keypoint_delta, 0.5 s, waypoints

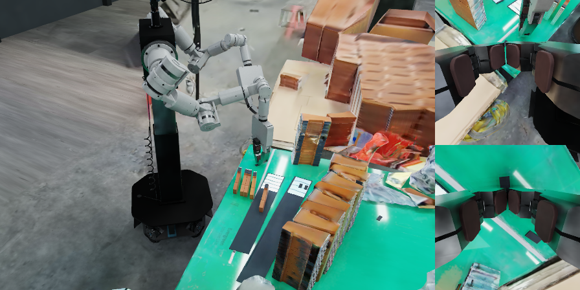R 239 1308 1732, 1 100 0, -40 0 91, 17. L 239 1117 1962, 21 75 -62, -92 -7 -39, 13. Base. Camera 1313, 0 56 83, 100 0 0

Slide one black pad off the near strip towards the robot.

R497500500497500503503500496 L500500500504500502496500499 B500500500
